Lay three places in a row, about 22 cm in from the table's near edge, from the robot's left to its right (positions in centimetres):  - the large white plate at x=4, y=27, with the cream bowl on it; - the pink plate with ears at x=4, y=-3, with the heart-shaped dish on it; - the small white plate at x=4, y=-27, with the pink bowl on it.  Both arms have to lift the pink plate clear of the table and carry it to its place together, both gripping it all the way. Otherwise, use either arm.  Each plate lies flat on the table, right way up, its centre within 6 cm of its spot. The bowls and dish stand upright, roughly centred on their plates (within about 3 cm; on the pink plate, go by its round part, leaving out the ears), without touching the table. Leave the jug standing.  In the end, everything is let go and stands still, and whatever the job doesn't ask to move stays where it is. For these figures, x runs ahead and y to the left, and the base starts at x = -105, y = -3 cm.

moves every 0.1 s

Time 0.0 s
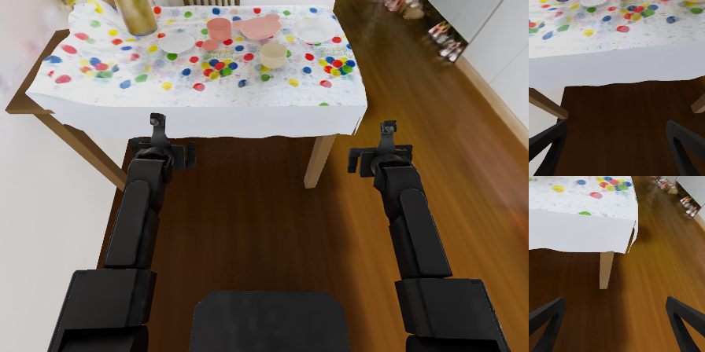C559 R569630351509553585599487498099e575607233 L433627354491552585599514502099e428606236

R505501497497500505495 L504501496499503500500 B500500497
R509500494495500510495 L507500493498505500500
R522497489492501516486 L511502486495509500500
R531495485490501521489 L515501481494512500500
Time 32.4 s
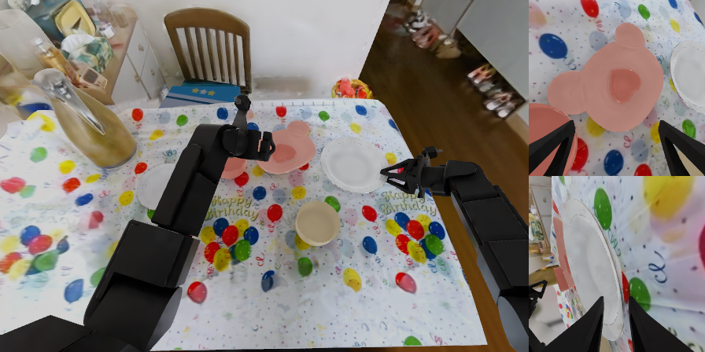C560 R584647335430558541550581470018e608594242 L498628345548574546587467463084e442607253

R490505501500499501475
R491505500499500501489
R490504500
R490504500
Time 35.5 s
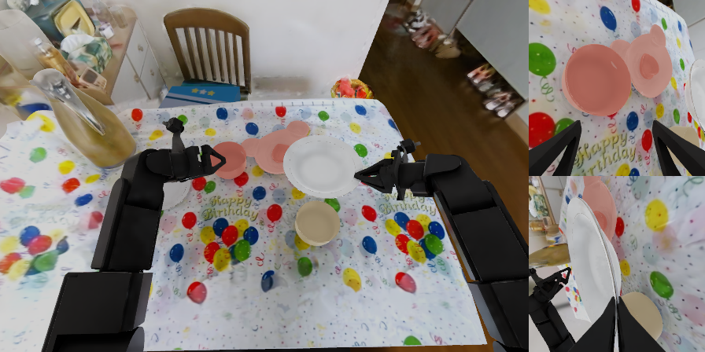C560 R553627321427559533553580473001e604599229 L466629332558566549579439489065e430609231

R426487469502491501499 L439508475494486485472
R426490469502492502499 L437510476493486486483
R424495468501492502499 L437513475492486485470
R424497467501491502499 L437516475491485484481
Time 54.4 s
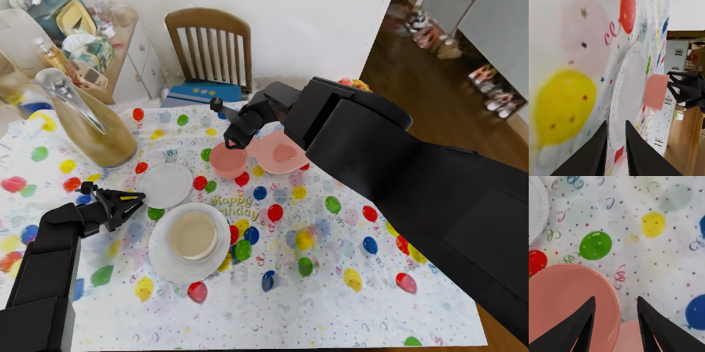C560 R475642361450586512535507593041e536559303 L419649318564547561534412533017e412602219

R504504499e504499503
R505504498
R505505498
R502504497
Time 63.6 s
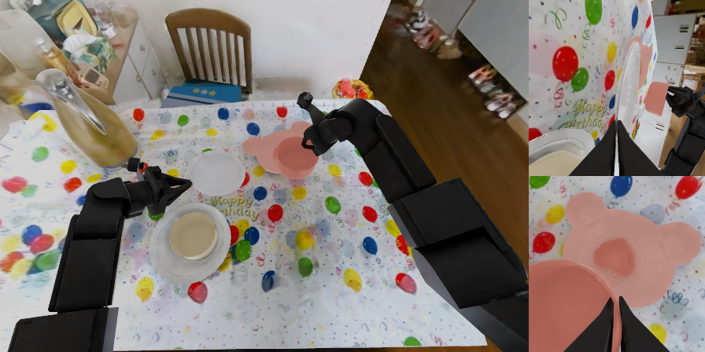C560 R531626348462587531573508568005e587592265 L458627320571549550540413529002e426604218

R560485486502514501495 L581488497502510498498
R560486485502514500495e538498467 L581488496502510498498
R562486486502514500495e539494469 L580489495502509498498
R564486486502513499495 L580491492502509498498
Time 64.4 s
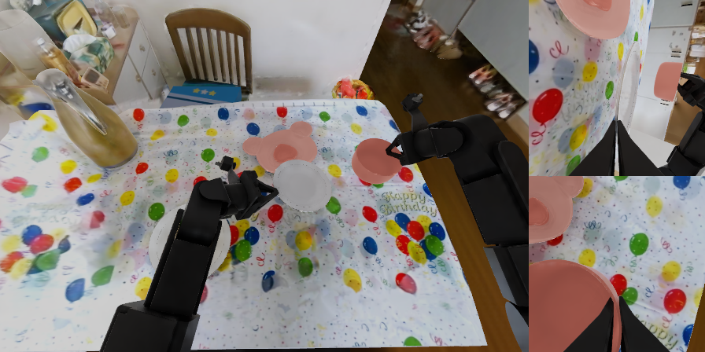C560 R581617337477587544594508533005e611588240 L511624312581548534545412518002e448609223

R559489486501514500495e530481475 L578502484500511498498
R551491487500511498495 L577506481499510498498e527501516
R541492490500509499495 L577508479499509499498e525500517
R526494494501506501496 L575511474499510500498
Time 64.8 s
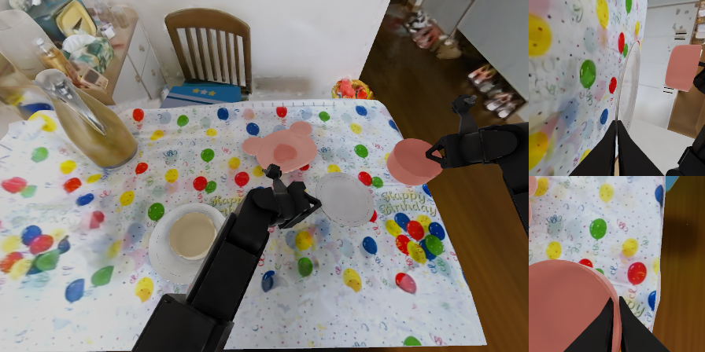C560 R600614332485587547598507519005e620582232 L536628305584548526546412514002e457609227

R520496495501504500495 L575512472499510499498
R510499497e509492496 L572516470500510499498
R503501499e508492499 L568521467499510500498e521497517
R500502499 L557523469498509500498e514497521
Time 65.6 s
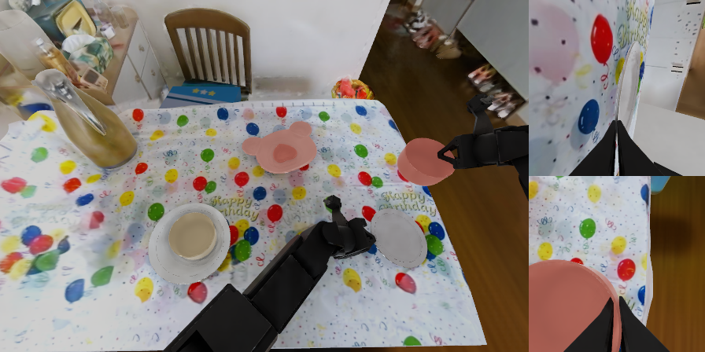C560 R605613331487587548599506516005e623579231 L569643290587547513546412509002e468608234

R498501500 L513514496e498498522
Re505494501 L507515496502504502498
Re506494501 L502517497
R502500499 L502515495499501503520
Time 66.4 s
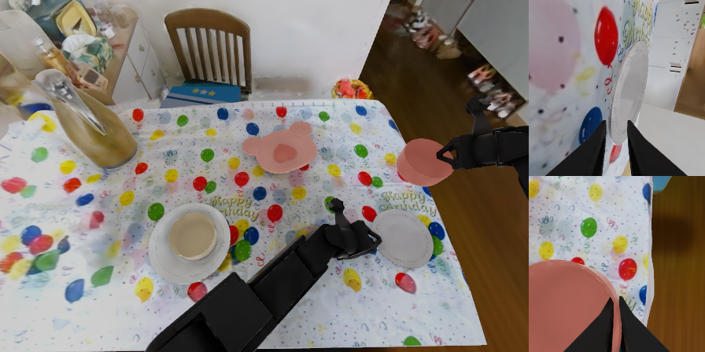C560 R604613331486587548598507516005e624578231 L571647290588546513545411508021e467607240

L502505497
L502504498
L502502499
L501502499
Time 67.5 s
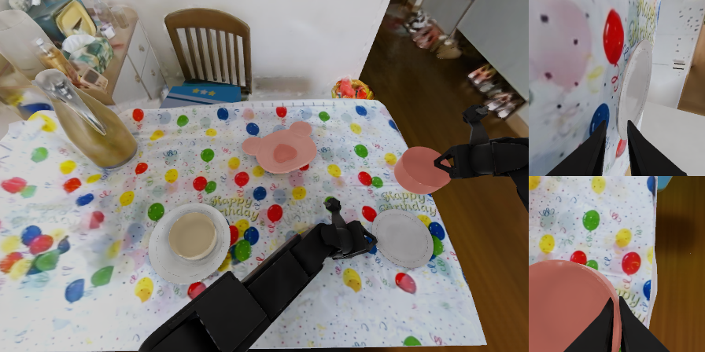C560 R603617326486587548598507517005e624578225 L566648290586549512549413507021e463607240

R497529450 L446494522502489507500
R496533444 L443486534503485508500e466502496
R495534445 L443485542504484509500e471500503
R495529456 L447481545505485509500
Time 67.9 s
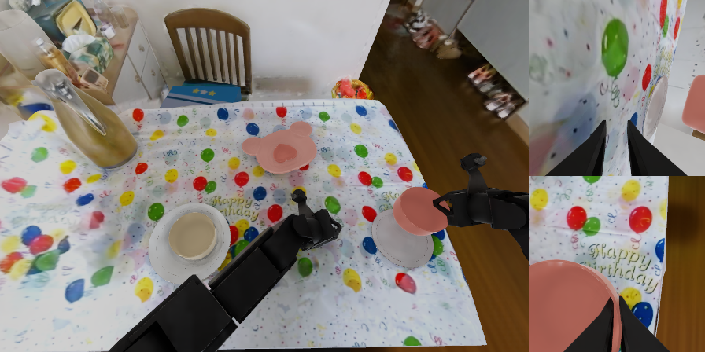C560 R602630305487587548598506517005e624576207 L545647300574561527560421515021e452608239

R493527463 L447480550506484509500
R495522480 L447479549505485508500
R498520490 L443484547504485509500
R500518498 L449485543505485509500
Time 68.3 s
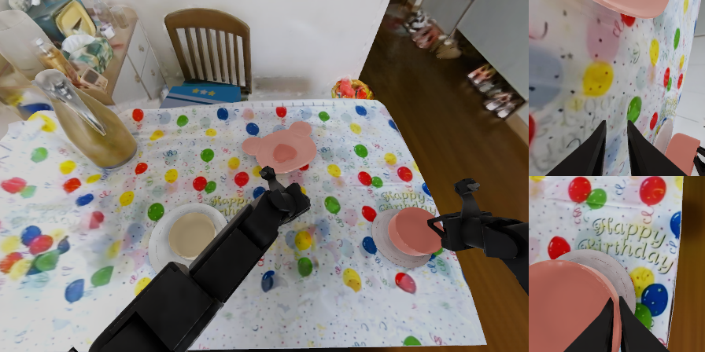C560 R600636297486586549598506517005e622576199 L525643317557570543567430524021e447607242

R501520498 L455486538505485509500
R499514499 L469489526503490506500
R498509500 L476491521502493504500
R498504502500501501538 L484494513502496502500
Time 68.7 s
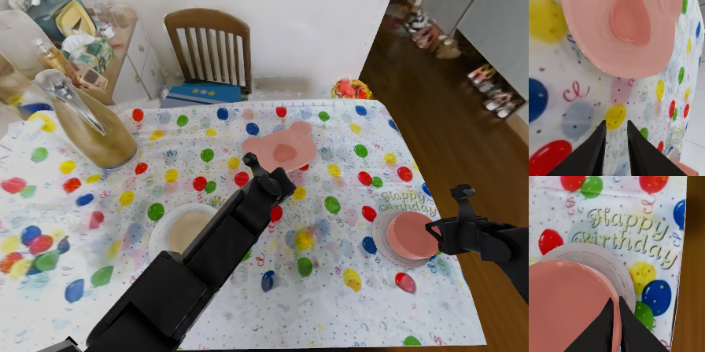C560 R601640296487587548598506517009e621577199 L516640326546573551570435530021e445606246

R498504502500501501538 L490495508502497500500
R498504502500501501529 L493497504
R498504502500501501509 L494497503
R499503503 L494497503
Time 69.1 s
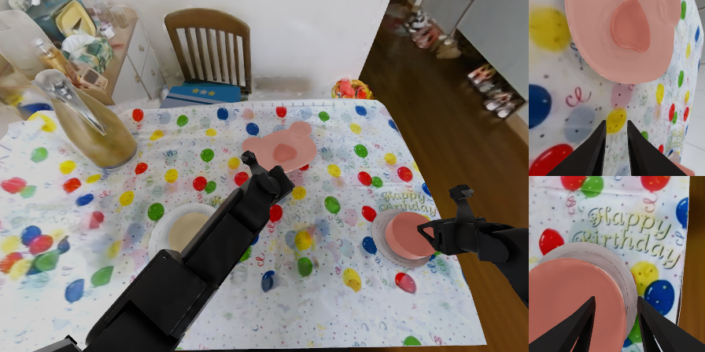C560 R600640296486587548598507516041e620578199 L515640327545573552570435530021e445606246

R500501502 L494497502
L495499502
L497500501
L498502500
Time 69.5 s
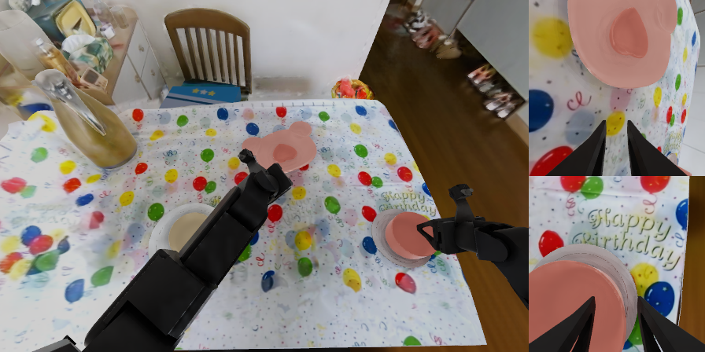C560 R600640297486587548598507516041e620578199 L514639328545572553569435530021e445606246

hold
hold
L499502499
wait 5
R500488500 L492499506500498502500
R500476500 L484497512500496503500
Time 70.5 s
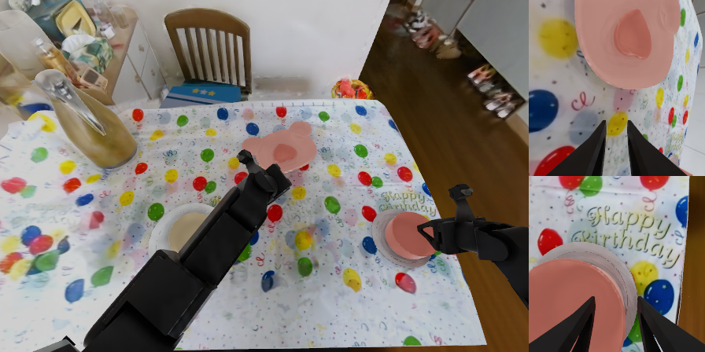C560 R600639297487587547599507515041e620578200 L512640328543573553569436532021e445606246

R494471509501500502500 L470494525502491507500
R489475513500499503500 L462490537504488510500
R476486530499500506500 L467491537504490508500
R463492546500500509500 L472498532502493506500
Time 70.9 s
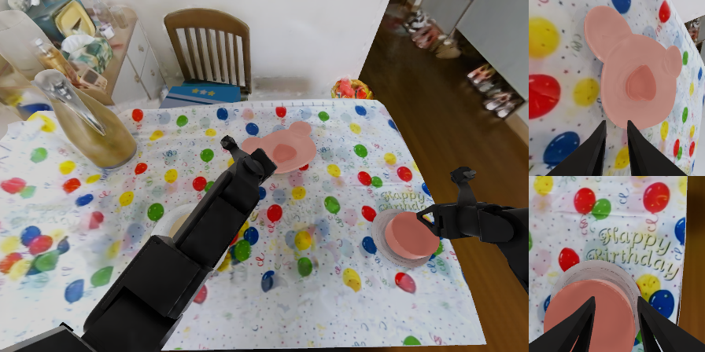C560 R595632304483587546598512514041e619581206 L500636339528574561571441539021e443604251

R451499553499500513493 L482508520500496504500
R451508549496501514493 L489512515500498502500
R453508551496501514493 L497508508
R453507552496501514500 L499504504
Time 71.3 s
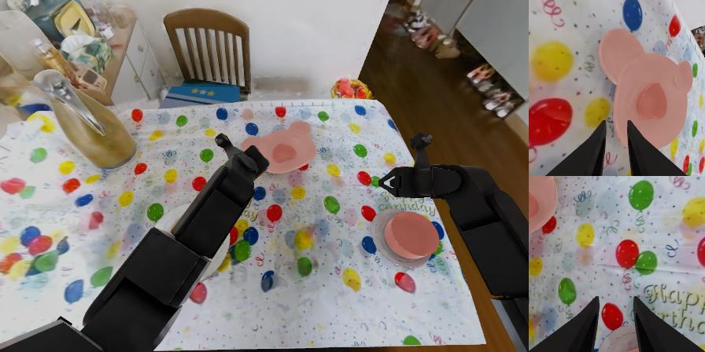C560 R576632326468584544595530512033e609592227 L496640343524575562571443541021e443604253

R453508551495501514495 L501499504
R453509549494501514500 L502499504
R454510549494501515493 L501499504
R454511549493502517495 L501499504
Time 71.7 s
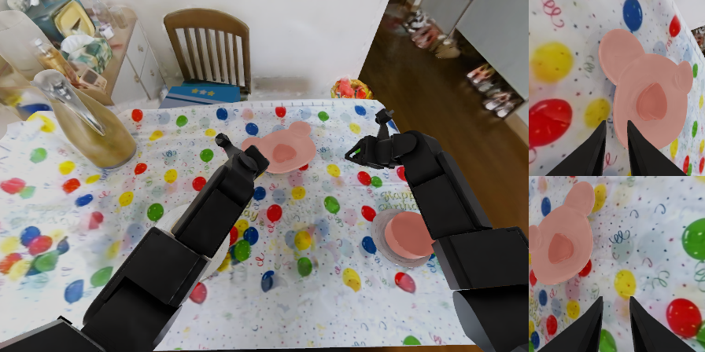C560 R557633346452578540587549509024e596595249 L496640343524574562571443541021e443604253

R460514543494502512500 L501499503
R465516537496501507500 L502500501
R476517521497500503500
R485518511 L502501500
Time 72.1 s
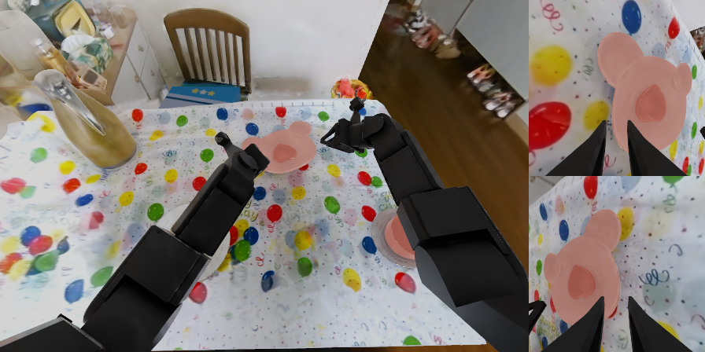C560 R544637360445574539581558507023e586594264 L495639344524574562571443541021e443603253

R495514502
R500508499
hold
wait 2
R495509503500498499500 L503509504499499500500
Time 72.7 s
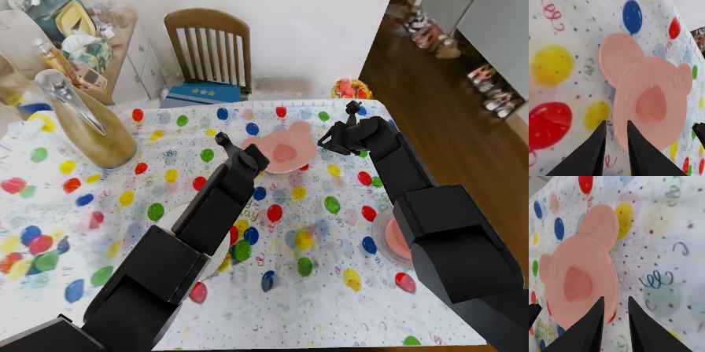C560 R543640360445574538581558506023e584593266 L495640344524574562571443541021e443603254

R489518506500497498500 L506517508499497500500
R486522505 L509521509
R485522501 L512520506
R491516498 L507514504
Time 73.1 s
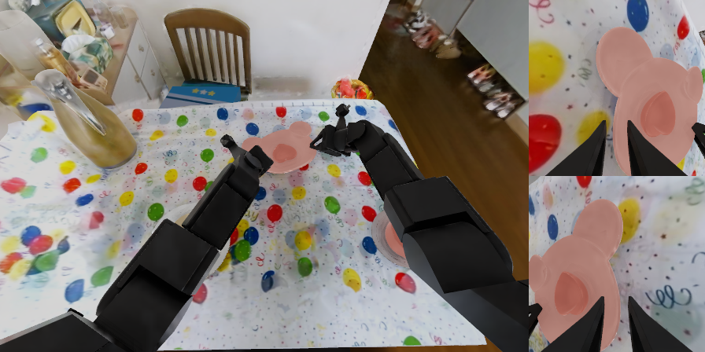C560 R538646362445575536582557508023e582592270 L498646348522575562570443543021e447603256

R497510498 L503508502
R499503500 L504502501
L505500500
R499501501500500500477 L505499500500500499479
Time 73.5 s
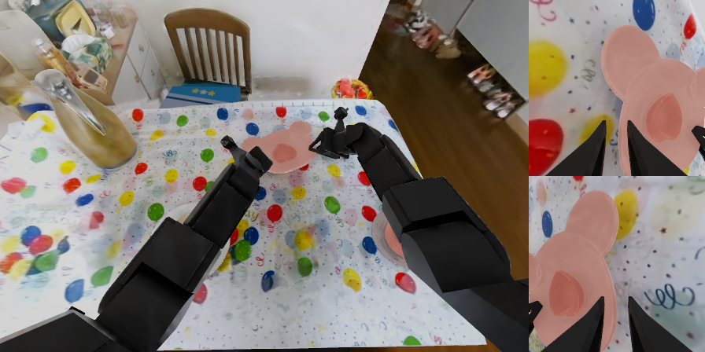C560 R538647362445575536582557508017e581592270 L498648348522575562571444543015e448603256

R498501501500500500477 L505499500500500499479
R499501500500500500490 L503500500500500500491
R502503498 L501503498
R502502499 L500502498
R502502499 L501502498
R502498499 L501498498
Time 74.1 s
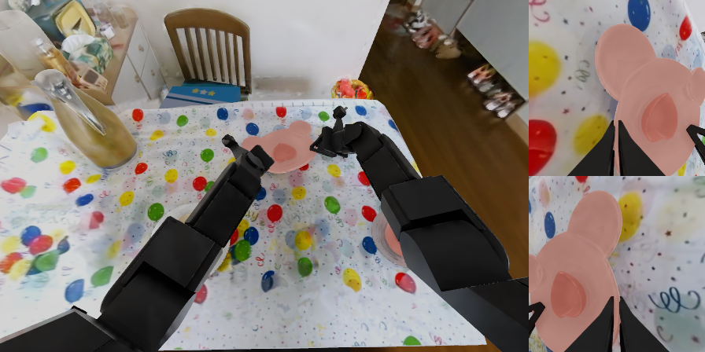C560 R537647362445575536582557508004e581592270 L498647349522575563570443543003e448603257

R501493499 L501492499
R500481500 L500481500
R500470502 L500472501
R500468504503500501496 L501470503503501501497
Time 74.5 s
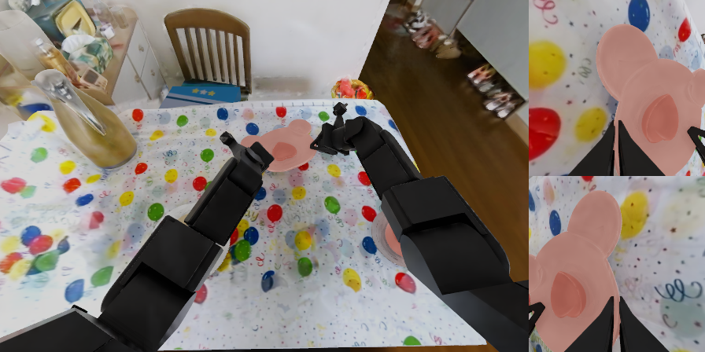C560 R537642361445577534583556507004e581592269 L498642347521577560569444547003e448603257

R501471505504500502496 L503473504504502500497e490496509
R500483502503500502496 L502484502503503501497e490497507
R500492501 L501492501502503501498
R501497500 L502497499
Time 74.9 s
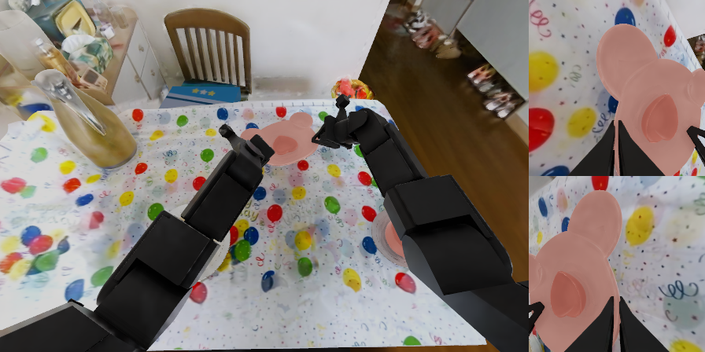C560 R537637362445576535583556508004e582592269 L498637348521576562569444545003e447602259

R501497500 L502498499
R501497500 L502498499
R501497500 L502498499
R501497500 L501498499
R500498501
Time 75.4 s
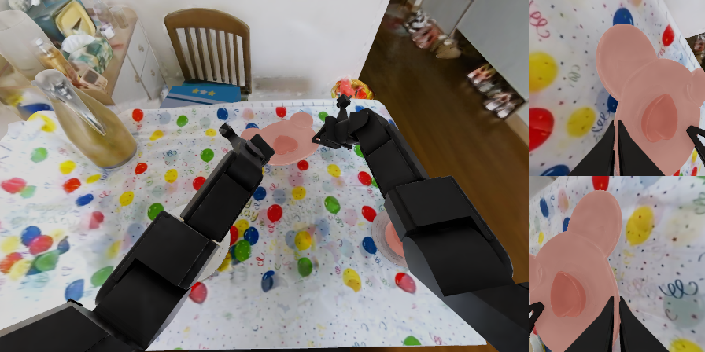C560 R537637362445575535582556508004e582593268 L498636348522575562570444544003e446602259

hold
hold
hold
R503498489 L503499488
R505497477 L505498476
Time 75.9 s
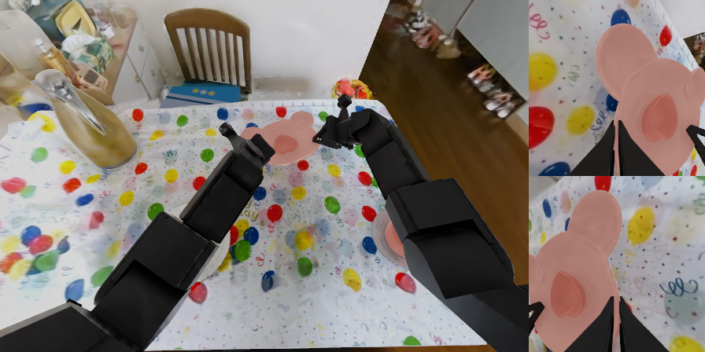C560 R538635360444575536582557508004e583594265 L499635347522575563570444543003e446602258

R508498459500501499496 L508500459500501500498
R509500448500502499496 L509502449500502499498
R509498442501506500496 L508500449500506499498
R508496442501509500496 L506498452500509499498
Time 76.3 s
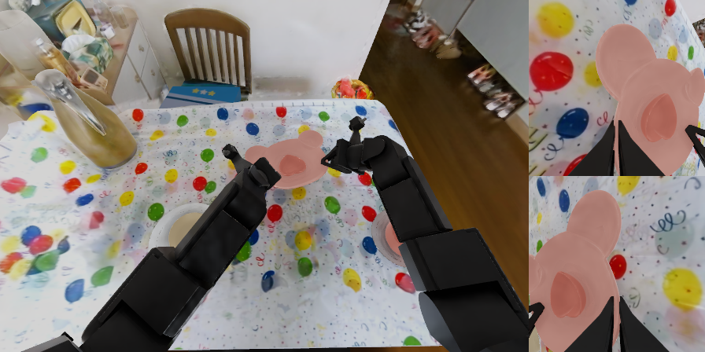C560 R542636339447576538582557501004e586601245 L502635328526575560573444539003e443606246

R507494443502509499496 L505497455501510500498
R507494443503507499496 L506498454501509500498
R508496443502507500496 L507500452500508500498
R508498442501507499496 L507501451499508499498
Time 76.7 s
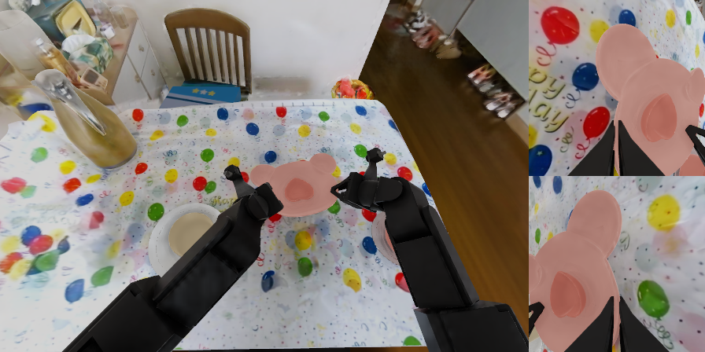C560 R545635316452575545581557492004e586603219 L504634311533575557577444529003e436606236

R508497442501507499496 L507501451499508499498
R507497443501507500496e490492434 L507500452500508500498e490501465
R508500442500509499496e486488432 L507503453500509500498e490499466
R507504442500511500496 L505508453498509499498
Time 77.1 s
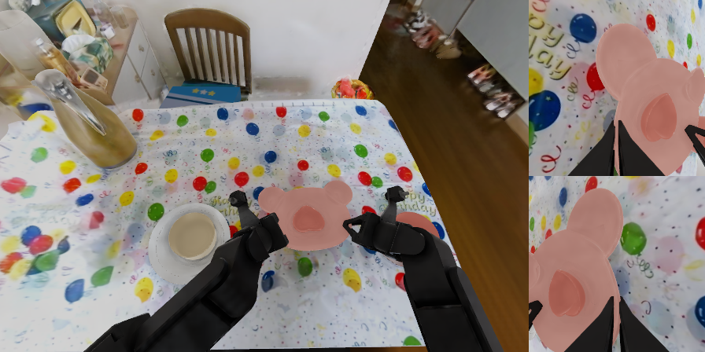C560 R549635294458575551581556483004e584600194 L508634293540574553580443519002e432606225

R504511455500507501496 L502515461499506500498
R503517469 L502521469
R501524487 L499527484
R500531494 L498532492497500501498
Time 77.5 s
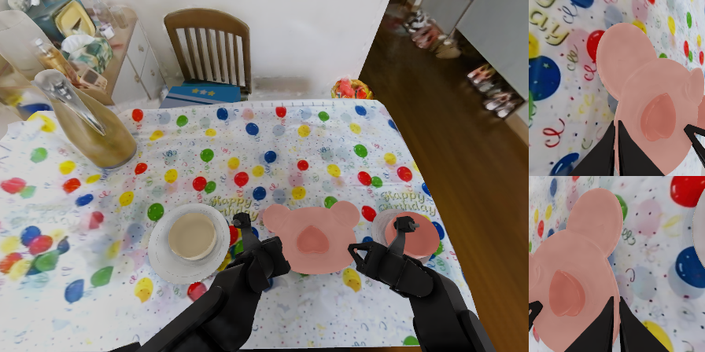C560 R551640283460574555580557481004e583595181 L510639285544573553580442514002e429605217

R499528497497501500496 L496530494496499501498
R498522498 L495524496497498501498
R498513501499500500522 L494516497498498501524
R497508501498500500522 L494512498497498502524
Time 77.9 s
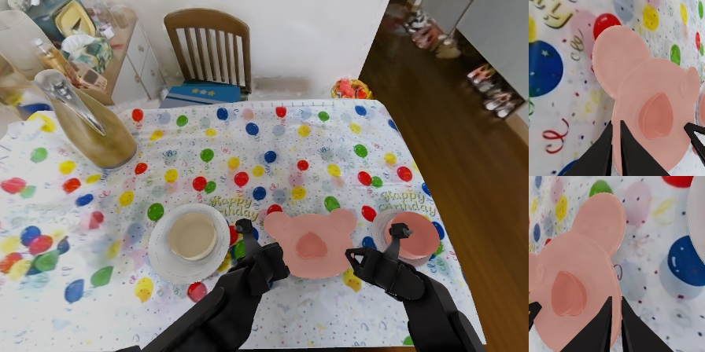C560 R551646282461575554580556480015e583595181 L510645283544574551580442514015e429605216

R497505502499500500517 L494508500498497501519
R497504502 L494506502
R496505500 L494506502
R497505500 L494507502499498501500
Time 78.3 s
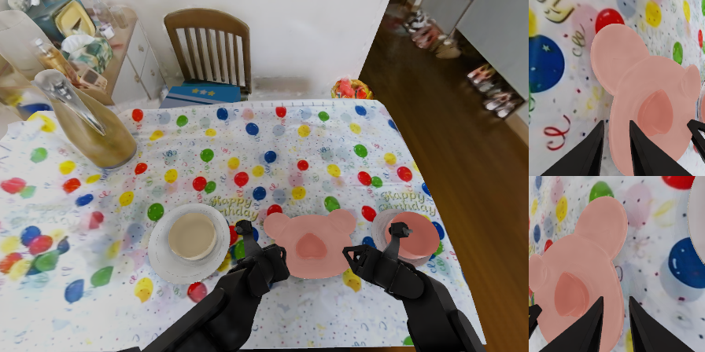C560 R551646283461575554580556480025e582595182 L510646283544574550580442514025e429605216

R497505500 L495505502
R498503500 L495504502
R498502500 L497502502
R498501500 L499502500
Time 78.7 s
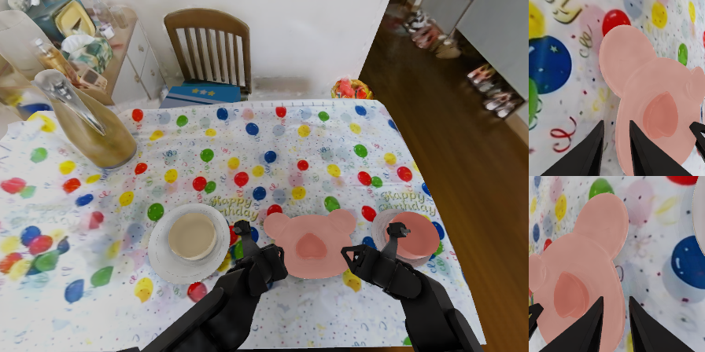C560 R550646283460575553580557480025e582595182 L509647283543575550581443516025e429605215

hold
R506491496 L493491497
R513482493 L487481494
R524462496501500500513 L478460498501500500512
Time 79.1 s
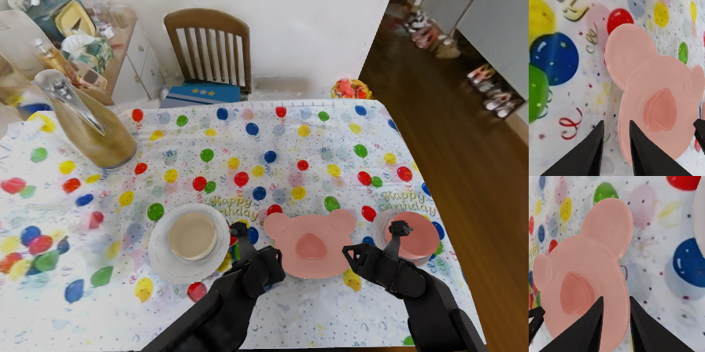C560 R550644283460575553580557480025e582595182 L507645281543576549580443518025e428604214

R534450497500500499513 L470447504503500500512
R537447504502500497519 L474440511505501498520
R531448508503500498513 L477443515505501499514
R521462507503500498512 L483454517506500499513
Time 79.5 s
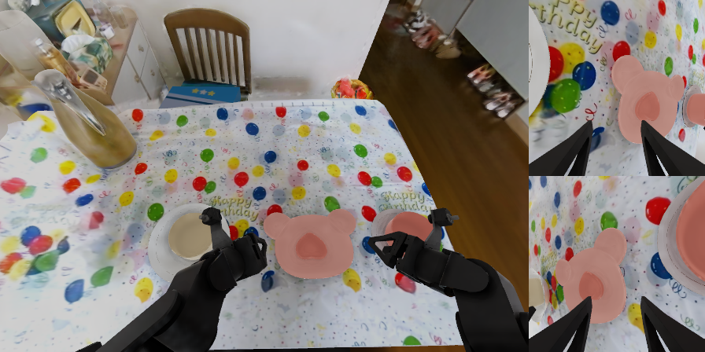C560 R562626283460576551579557478049e590591181 L495626283541577549581444519050e419601218

R517470508504499498506 L490466511505501499506e491497512
R509482504 L494483504
R508490503 L498491503
R505495501 L497495503
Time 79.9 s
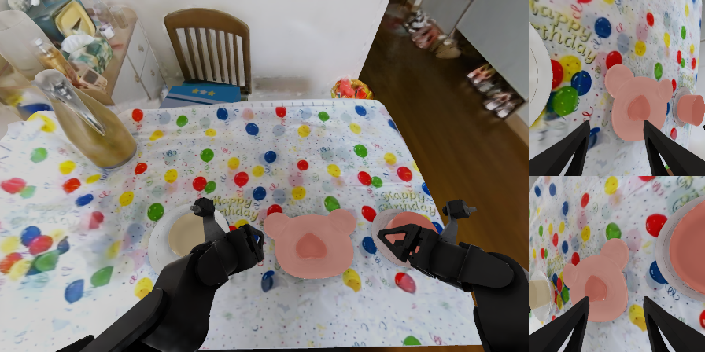C560 R564621284460575553579557479053e592591181 L494621284542576549581444517054e417601220

R505496501 L498495503
R505496501 L498495503
R505496501 L498496503
R503497501 L498497503
R501498500 L498498503
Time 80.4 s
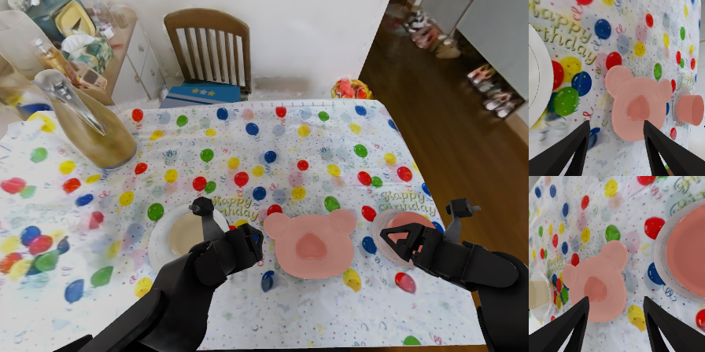C560 R565620284460575553580557480053e593590182 L493620284542576550581444517054e417600221

L499498502
hold
hold
hold
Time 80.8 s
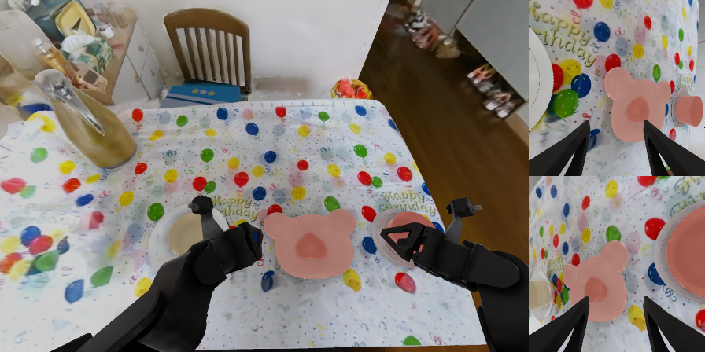C560 R565620284460575553580557480053e593590182 L493620284542575551581443517054e417600221

hold
hold
hold
hold
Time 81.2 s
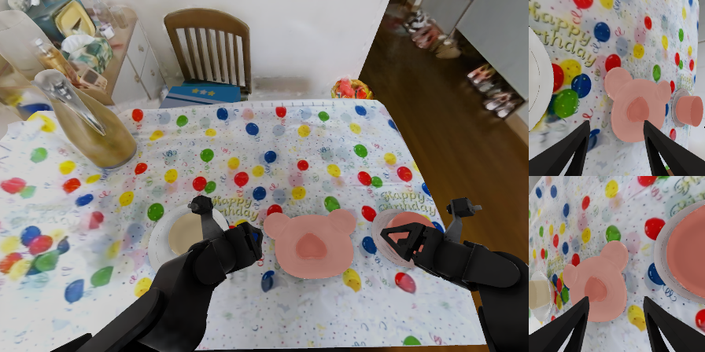C560 R565620284460575553580557480053e593590182 L493620284542575551581444517054e417600221

hold
hold
hold
hold
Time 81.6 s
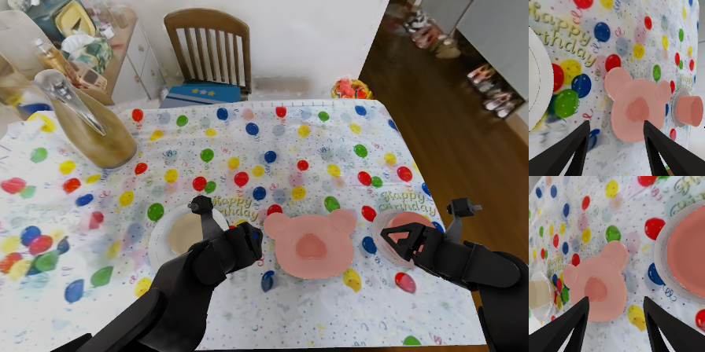C560 R565620284460575553580557480053e593590182 L493620284542575551581444517054e417600221

hold
hold
hold
hold
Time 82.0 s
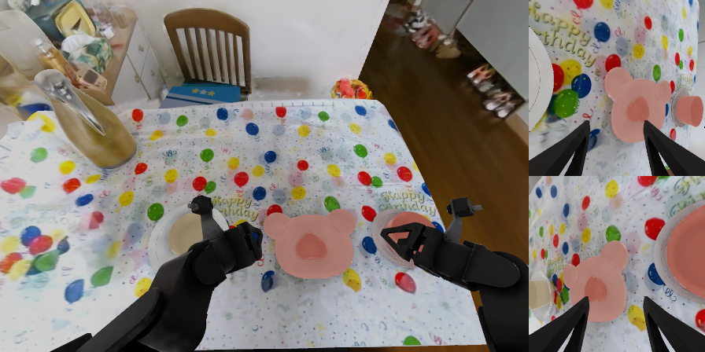C560 R565620284460575553580557480053e593590182 L493620284542575551581444517054e417600221

done
